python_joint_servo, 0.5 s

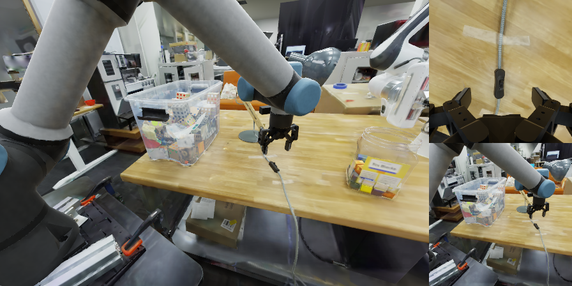R joints -216 -49 88 -129 -90 -82, 629 -296 80, 0 0 -100, 72 -70 0, 85. Camera 69 -416 420, 71 52 -48, 56 -82 -6
arm.servo_j([-3.777, -0.853, 1.539, -2.252, -1.567, -1.432])
arm.gripper.move(0.085)

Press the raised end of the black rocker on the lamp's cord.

arm.servo_j([-3.781, -0.853, 1.540, -2.252, -1.568, -1.434])
